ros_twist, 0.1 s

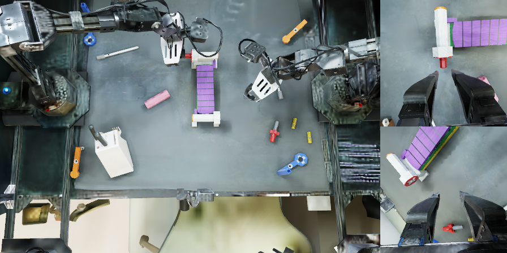R -13 -149 99, -7 45 -89, 69 -62 -37, 35. L 124 57 97, 0 -31 -95, -100 1 0, 23. Camera -291 28 1039, 18 1 -98, -1 -100 -1

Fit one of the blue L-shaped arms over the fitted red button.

right_twist: {linear: {x: -0.081, y: -0.041, z: 0.020}, angular: {x: -0.16, y: -0.04, z: -0.17}}
right_gripper: {position: 0.035}
left_twist: {linear: {x: 0.000, y: 0.000, z: 0.000}, angular: {x: 0.00, y: 0.00, z: 0.00}}
left_gripper: {position: 0.022}
